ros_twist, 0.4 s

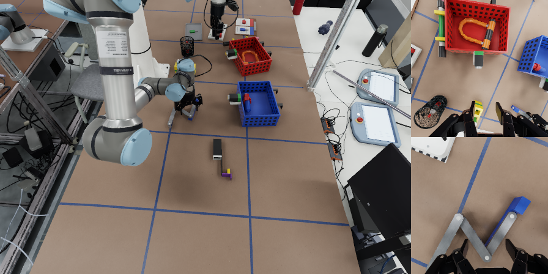R 285 -267 23, 0 0 -100, 92 39 0, 84. L 404 126 227, -2 -19 -98, 36 -92 17, 50. Camera 416 -1124 1014, -3 58 -82, 100 6 1

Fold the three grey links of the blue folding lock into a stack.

right_twist: {linear: {x: 0.000, y: 0.000, z: 0.002}, angular: {x: 0.00, y: 0.00, z: 0.00}}
right_gripper: {position: 0.088}
left_twist: {linear: {x: 0.000, y: 0.000, z: 0.000}, angular: {x: 0.00, y: 0.00, z: 0.00}}
left_gripper: {position: 0.050}
